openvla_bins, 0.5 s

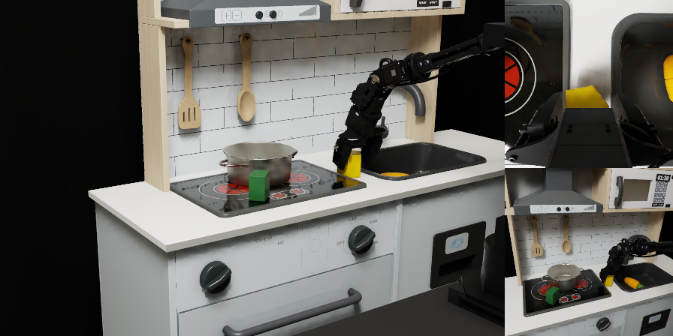R 176 -16 1263, -23 78 58, 83 -15 53, 55. Camera 355, 0 -96 -27

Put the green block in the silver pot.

120 105 114 128 136 129 229
